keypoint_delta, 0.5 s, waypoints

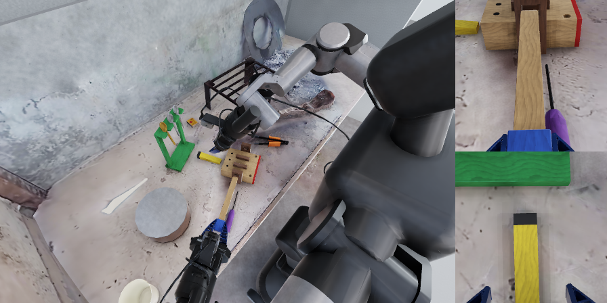R -53 643 476, -50 85 17, 31 0 95, 47. L -26 678 181, 29 32 90, 95 0 -31, 26. Camera 750, 0 82 57, 100 0 0

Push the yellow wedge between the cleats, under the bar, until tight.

R490500502501500504498501495 L500500500476500508524500492
